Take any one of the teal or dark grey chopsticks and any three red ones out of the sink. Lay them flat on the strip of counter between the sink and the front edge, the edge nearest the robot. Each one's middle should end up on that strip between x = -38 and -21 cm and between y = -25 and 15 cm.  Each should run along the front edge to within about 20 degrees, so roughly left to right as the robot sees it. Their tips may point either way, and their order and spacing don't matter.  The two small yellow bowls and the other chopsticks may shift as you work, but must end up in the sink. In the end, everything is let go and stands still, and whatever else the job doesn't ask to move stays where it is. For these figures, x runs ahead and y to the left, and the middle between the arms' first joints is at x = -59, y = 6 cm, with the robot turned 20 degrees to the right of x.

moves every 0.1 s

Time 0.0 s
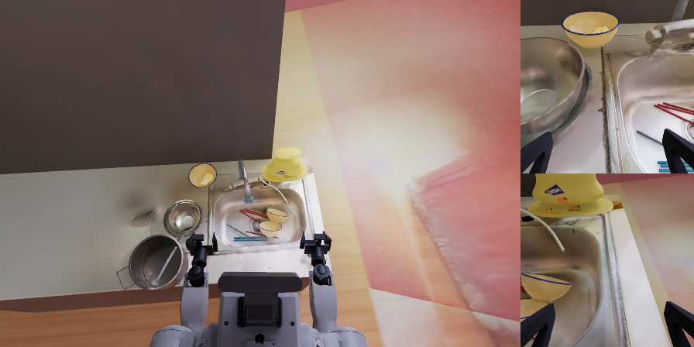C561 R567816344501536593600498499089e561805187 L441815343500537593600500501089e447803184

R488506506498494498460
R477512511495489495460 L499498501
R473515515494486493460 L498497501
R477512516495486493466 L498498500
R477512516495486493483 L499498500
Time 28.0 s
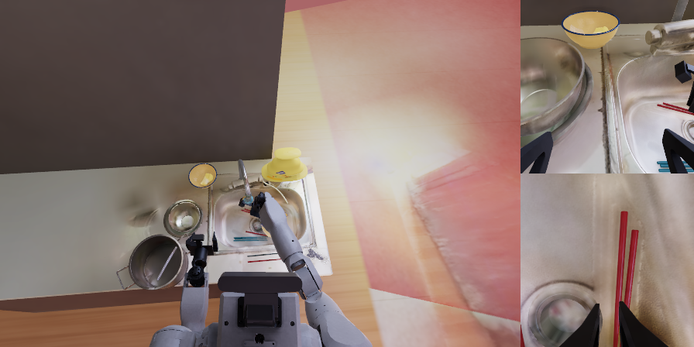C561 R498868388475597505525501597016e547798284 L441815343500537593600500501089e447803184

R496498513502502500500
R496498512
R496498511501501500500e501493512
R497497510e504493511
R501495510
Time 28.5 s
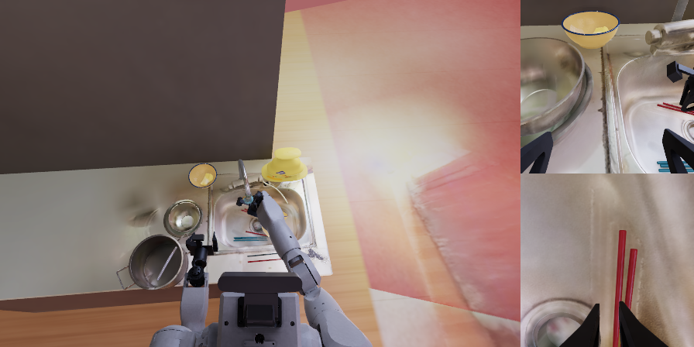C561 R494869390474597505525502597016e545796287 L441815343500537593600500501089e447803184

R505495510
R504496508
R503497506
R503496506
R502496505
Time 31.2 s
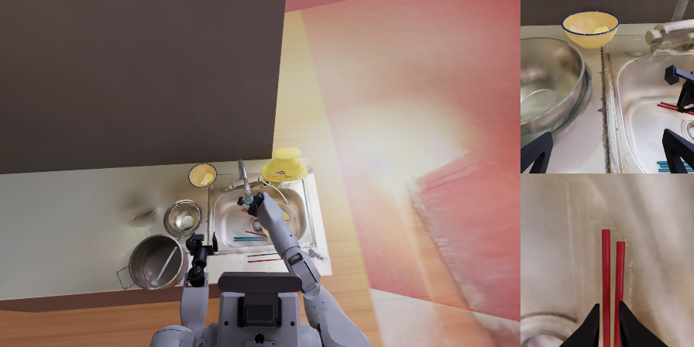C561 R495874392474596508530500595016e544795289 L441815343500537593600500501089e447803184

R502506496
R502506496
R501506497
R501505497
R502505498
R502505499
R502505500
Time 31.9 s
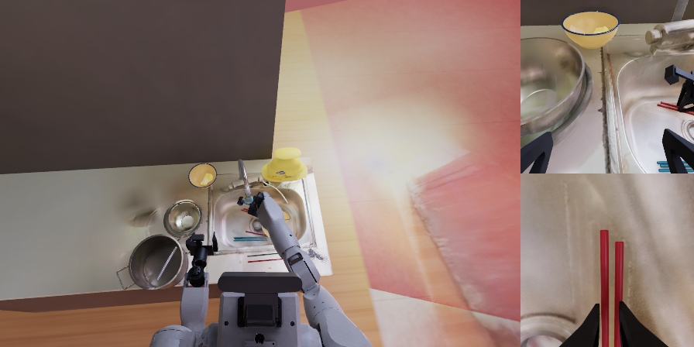C561 R495874392474596508530501595016e544794289 L441815343500537593600500501089e447803184

R503505501
R502505500
R502505498
R501505497
R500503497
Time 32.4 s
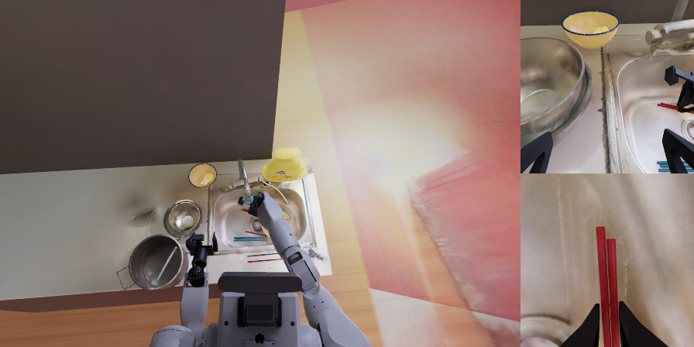C561 R496876393475596508531500595016e544794290 L441815343500537593600500501089e447803184

hold
hold
hold
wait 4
R500500499500500500484
R500500499500500500484
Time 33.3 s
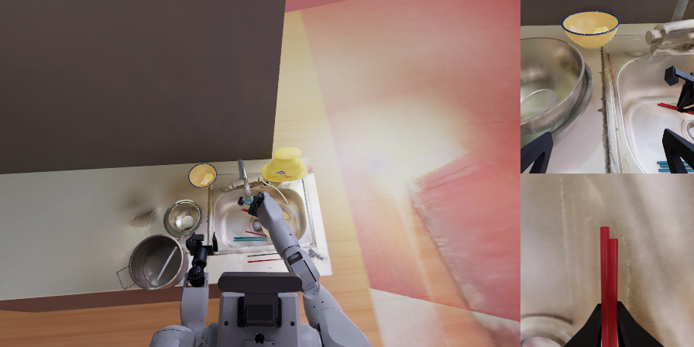C561 R495876392474596507530501595012e544794290 L441815343500537593600500501089e447803184

R500500501501500500489
R500500501501500500489
R500500500500500500489
R500496500501500502490
R500492500502500504490
R498492501502500505490
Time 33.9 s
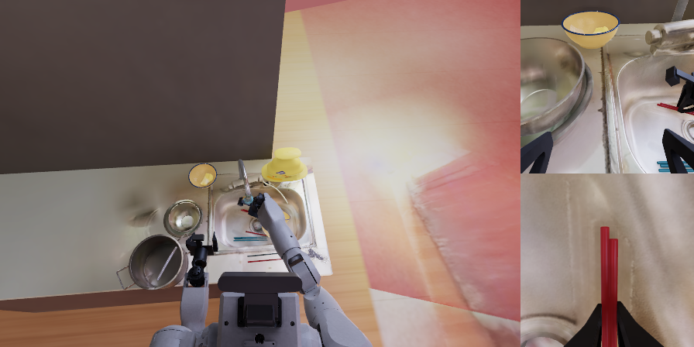C561 R495875392472596509530500595012e544795289 L441815343500537593600500501089e447803184

R496492504501500504490
R482491509501500504490e497493509
R473491512501500504490e490489514
R479492511
R479489511502500503490
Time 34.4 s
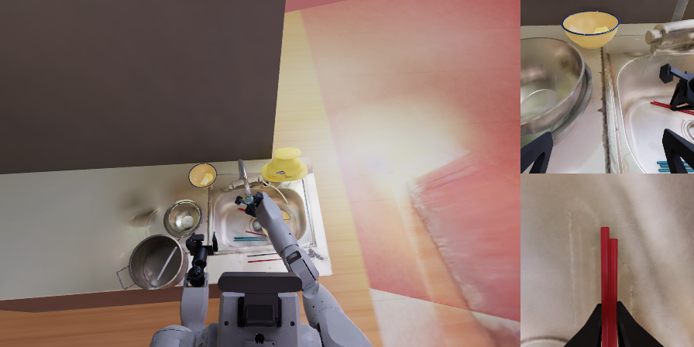C561 R489875394468594510531501595012e543793291 L441815343500537593600500501089e447803184

R480491509502500503490
R488481502504498501490
R494469496506496499490
R497475497505498499490e520509492
R505493500e513503499
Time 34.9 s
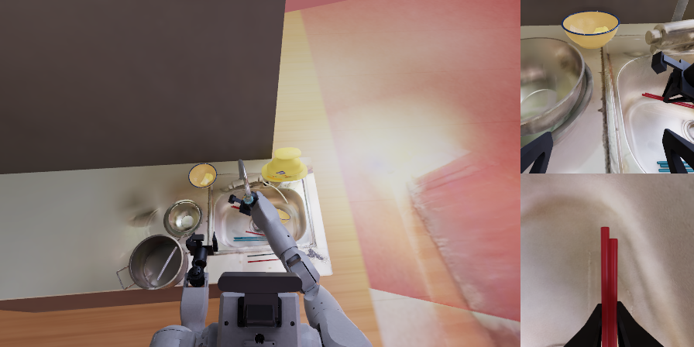C561 R482866393466593514527495596012e544795288 L441815343500537593600500501089e447803184

R510501503
R506497505
R500495504
R499495504
R499495504
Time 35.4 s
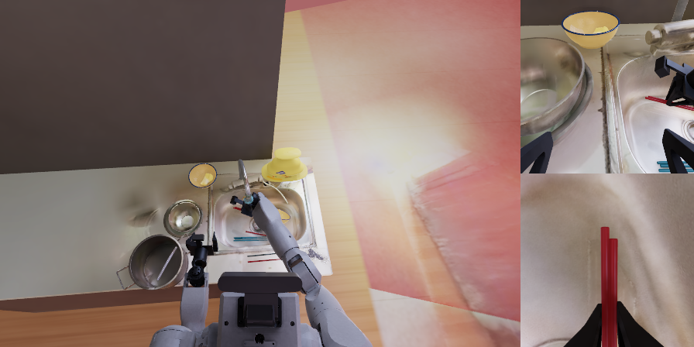C561 R484867393467593514528495596012e546795288 L441815343500537593600500501089e447803184

R500496503
R500498502
hold
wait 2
R497494487507497498490
R495488475514494496490
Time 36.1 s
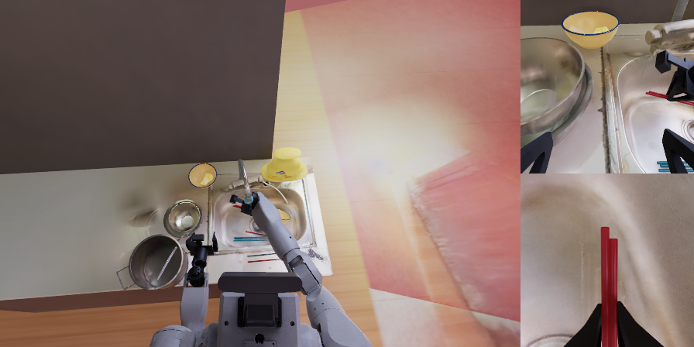C561 R483862393468592522525486596012e548797286 L441815343500537593600500501089e447803184

R499488464513492496490
R508495459509492496490
R516490465506494496490
R518484471504495496490
R513478474502497496490
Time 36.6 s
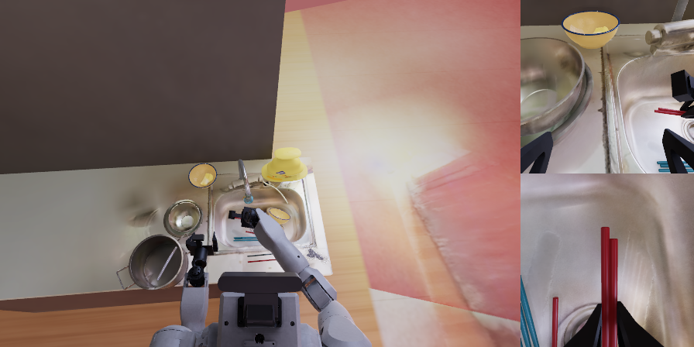C561 R486855376471591529513473596012e563805271 L441815343500537593600500501089e447803184

R509477473500498496490
R506480470499498497490e512506483
R505483469498499497490e507507480
R502486466
R497486464499498500490
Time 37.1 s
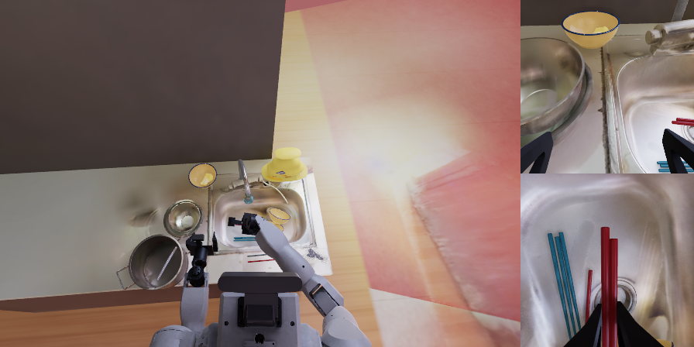C561 R487844362475593527510474596012e569807264 L441815343500537593600500501089e447803184

R502484467501497501490
R506484468502497501490e505509467
R510484469503495500490e504510464
R508485466502494501490
R505485461501493501490
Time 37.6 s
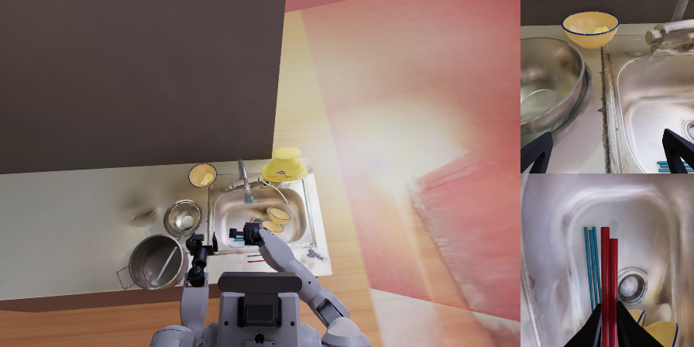C561 R489834347472591529503470596012e574810252 L441815343500537593600500501089e447803184

R512485467502493500490e514503472
R519490470501495499490e512503470
R516494467499497499490
R511500459497496499490
R515501464498498498490e513500468
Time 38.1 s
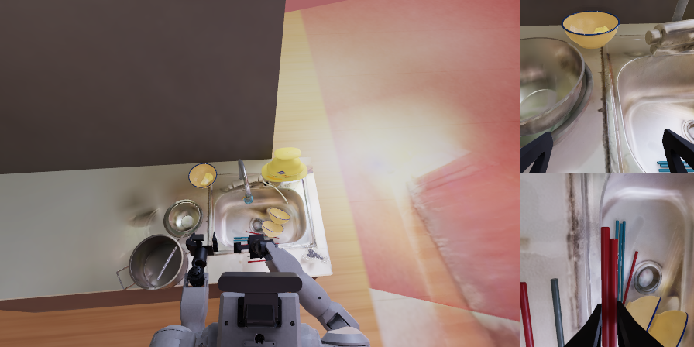C561 R496829332471592527495470595012e582810240 L441815343500537593600500501089e447803184

R518502466499498498490e510500464
R515505464498497499490
R513508463498497500490
R516509469498498499490
R513508477
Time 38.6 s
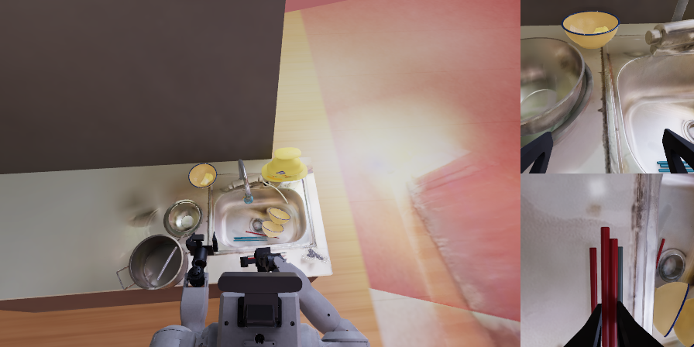C561 R503831317471593525492472596012e588809226 L441815343500537593600500501089e447803184

R508510484499498499490e501499477
R505511489e496500479
R504512489
R499511487
R501509491498499500490
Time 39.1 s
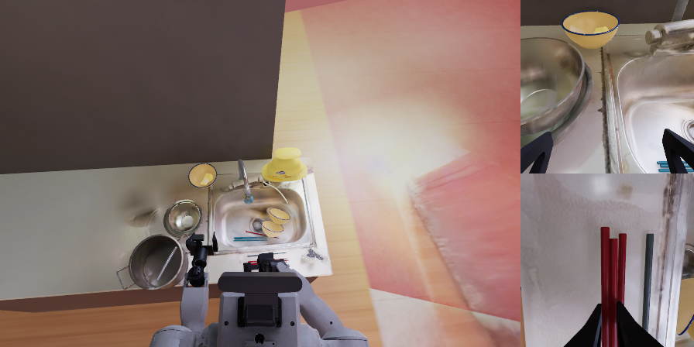C561 R506835313472593525491472595012e589808218 L441815343500537593600500501089e447803184

R502508493
R501505495e495500490
R500507496e494501489
R500509496
R497508497
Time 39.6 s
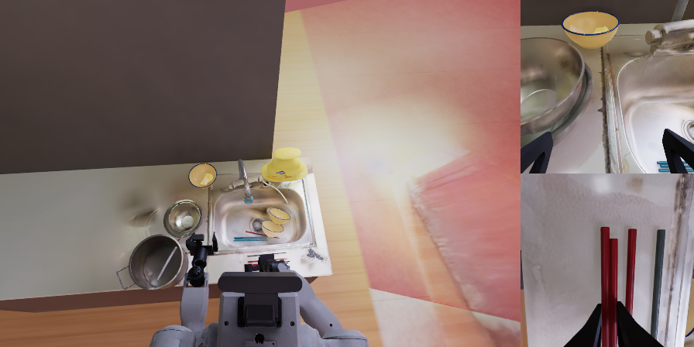C561 R507837312472593525490472595012e589808216 L441815343500537593600500501089e447803184

R498506497
R499505497
R499504496
R499504496
R500504497
R500504497
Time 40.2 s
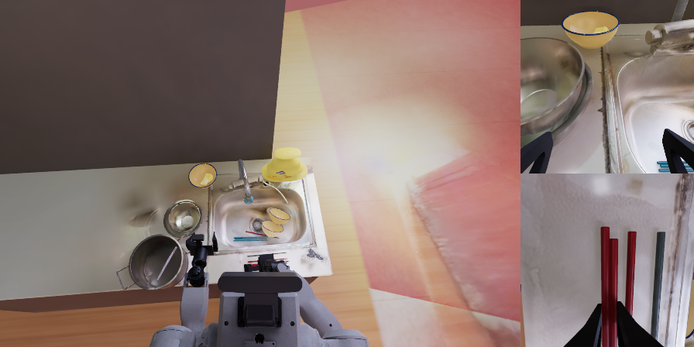C561 R507837312472593525490471595012e588808216 L441815343500537593600500501089e447803184

R500503497
R500502497
R500502497
R500502497499499500514
R500501496499499500511
R500492496499500500509
R500483494
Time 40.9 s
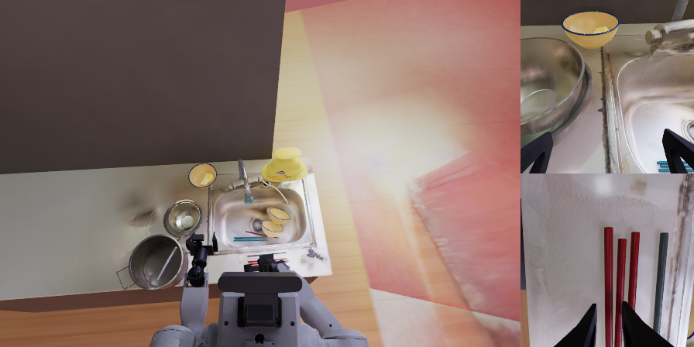C561 R507837310472593522489474596021e589808216 L441815343500537593600500501089e447803184

R506460499504500501519
R513441507511500502519
R515447509512500502511
R512463507509501501500
R506483504504501500500
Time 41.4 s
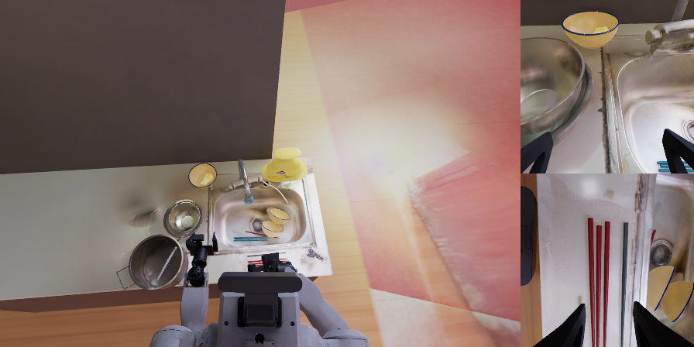C561 R511819310470590531490464593039e593807216 L441815343500537593600500501089e447803184

R502490503
R501494504
R501495504
R501495504
R501494504
R501496503
R501497502
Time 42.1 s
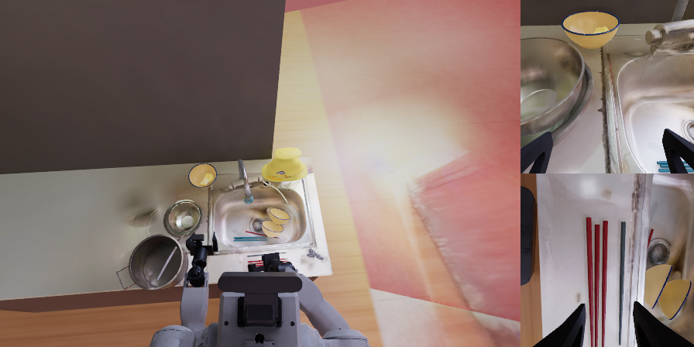C561 R511818311470590532490464593039e594807217 L441815343500537593600500501089e447803184

R500498501
Re496501498
hold
hold
hold
